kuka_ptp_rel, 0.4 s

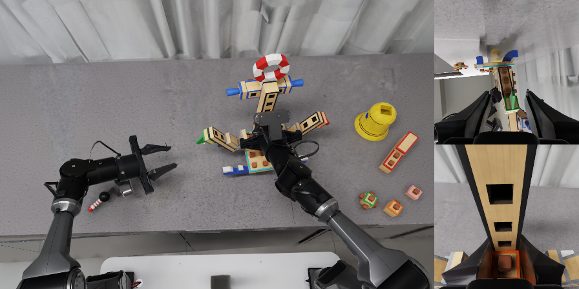R joints 35 78 -61 -50 27 63, 388 -126 161, 86 13 -50, 14 -99 -2, 31. L joints 9 80 -52 -74 70 -66, 306 125 149, 36 -85 -37, 93 34 12, 42. Camera -6 -8 888, 42 1 -91, -2 -100 -2

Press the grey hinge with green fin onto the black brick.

R: PTP_REL {A1 -1.91, A2 4.95, A3 -6.55, A4 21.92, A5 1.07, A6 -26.16}
R: GRIP(0.0)
L: PTP_REL {A1 5.36, A2 -5.28, A3 0.32, A4 11.13, A5 0.97, A6 -7.98}
L: GRIP(32.3)
